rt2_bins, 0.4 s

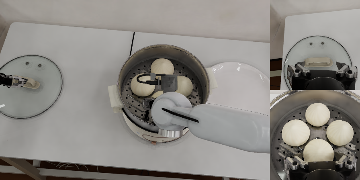R 531 -90 157, 46 5 -88, 10 -99 -1, 89. L 579 448 117, 53 -7 -85, -12 -99 1, 90. Camera 111 -53 1089, 44 6 -90, 13 -99 0

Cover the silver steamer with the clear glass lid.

0 128 128 128 128 128 128 1 128 128 128 128 128 128 0
